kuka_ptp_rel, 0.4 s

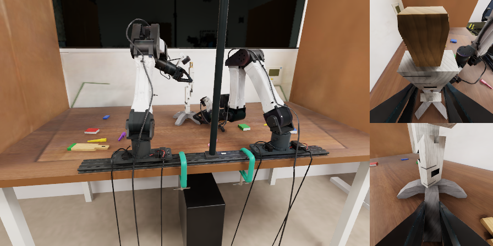R joints 25 129 35 79 -22 -7, 385 -7 37, 66 71 -24, 73 -68 0, 26. L joints -11 119 106 -56 58 67, 426 27 227, 4 -87 -49, -100 -4 -1, 44. Camera -597 174 378, 93 -11 -36, -12 -99 0

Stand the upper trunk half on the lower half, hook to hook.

R: GRIP(14.3)
L: PTP_REL {A1 0.03, A2 0.01, A3 -0.09, A4 0.08, A5 0.05, A6 0.00}
L: GRIP(31.6)
